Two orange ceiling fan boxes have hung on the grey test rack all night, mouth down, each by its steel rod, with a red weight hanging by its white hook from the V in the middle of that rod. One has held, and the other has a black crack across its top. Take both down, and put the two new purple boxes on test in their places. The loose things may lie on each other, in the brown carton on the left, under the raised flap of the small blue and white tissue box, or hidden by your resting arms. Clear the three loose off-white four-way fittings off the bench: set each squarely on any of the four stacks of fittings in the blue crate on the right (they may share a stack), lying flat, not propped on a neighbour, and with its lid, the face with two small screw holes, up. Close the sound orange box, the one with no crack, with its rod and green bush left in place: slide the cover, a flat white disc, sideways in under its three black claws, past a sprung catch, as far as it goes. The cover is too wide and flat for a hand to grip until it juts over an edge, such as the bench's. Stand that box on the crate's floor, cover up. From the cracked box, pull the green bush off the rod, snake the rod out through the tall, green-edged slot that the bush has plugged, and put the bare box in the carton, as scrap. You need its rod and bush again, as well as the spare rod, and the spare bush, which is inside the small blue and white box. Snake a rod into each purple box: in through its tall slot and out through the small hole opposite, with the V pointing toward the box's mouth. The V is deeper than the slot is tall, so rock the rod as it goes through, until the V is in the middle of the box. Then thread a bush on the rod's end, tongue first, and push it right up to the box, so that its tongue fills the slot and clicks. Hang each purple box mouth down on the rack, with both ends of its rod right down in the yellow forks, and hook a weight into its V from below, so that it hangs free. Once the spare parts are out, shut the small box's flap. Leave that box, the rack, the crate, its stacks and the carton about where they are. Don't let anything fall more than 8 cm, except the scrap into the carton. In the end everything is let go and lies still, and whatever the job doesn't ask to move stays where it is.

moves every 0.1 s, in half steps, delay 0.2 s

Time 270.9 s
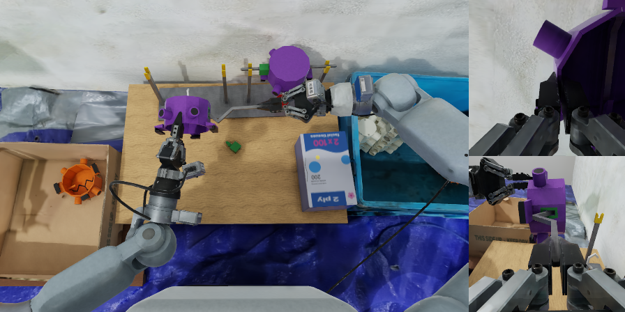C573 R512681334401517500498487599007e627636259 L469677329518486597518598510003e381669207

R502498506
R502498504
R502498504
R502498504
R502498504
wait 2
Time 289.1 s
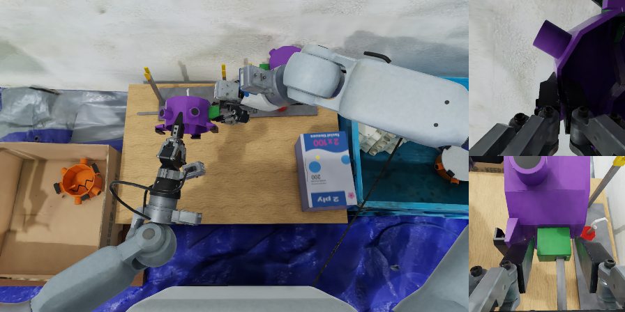C573 R487687333437577512501485599039e611606281 L470677329518486597518598510003e381669207

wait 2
R506494500
R510488499
R524472496
R532460493e522462472 Le517516465
R536448499491504509500e526464468 L495506492494502494498e516510447
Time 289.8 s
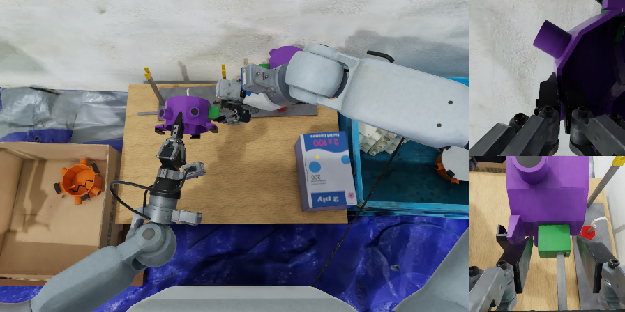C573 R488685333437577512501485599042e612605280 L469677329518487597518598510003e381670206

R538446503479508516500 L487516483485504487498
R538454521456522530500 L481526461472510474498
R530456528437530543500 L475532444461514463498e464424429
R531486514432534548500 L480532431458516455498e460404429
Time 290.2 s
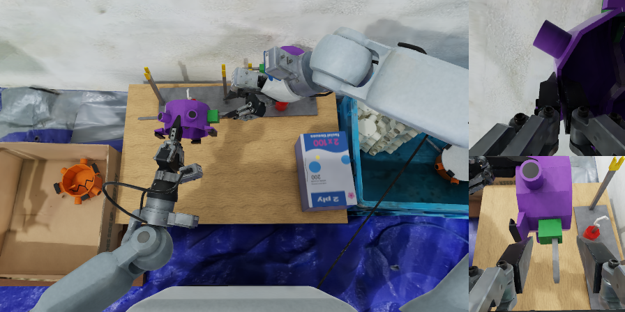C573 R494677331433574507504494600042e616600275 L468679328519491598522597505003e382670201

R531514491430534548500 L482532429456516449498
R529544456428530548500 L499530434460518445498
R529558439428530548500 L513522439463516441498
R528576420428530548500 L518518450469512436498
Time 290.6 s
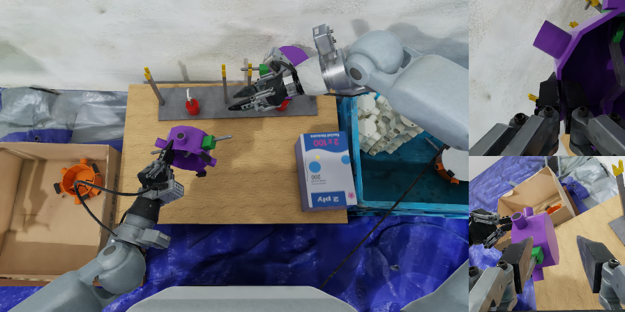C573 R498671329410542494518550584042e623613269 L465688313532515594556577469003e373649190

R524586404428528548500 L523512460475510436498
R521582406433524541500 L518508476481504433498e517514465
R517572416441522535500 L513502489486500431498e529542460
R515558431450518532500 L505504510494492428498
